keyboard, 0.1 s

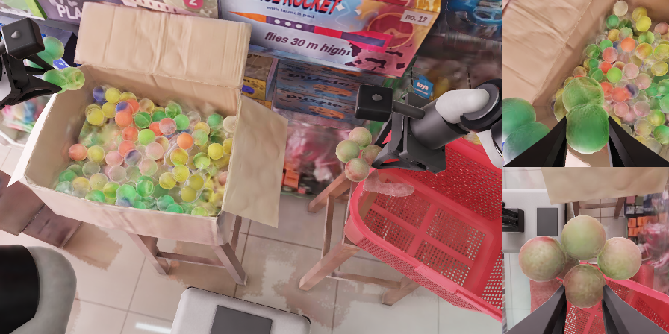R 195 511 245, -40 92 2, 22 7 97, 29. L -337 498 380, 47 79 39, 33 25 -91, 31. Camera 1558, -1 91 40, 100 1 0

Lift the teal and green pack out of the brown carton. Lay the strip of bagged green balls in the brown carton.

R> a2 r1 x29 L> x31
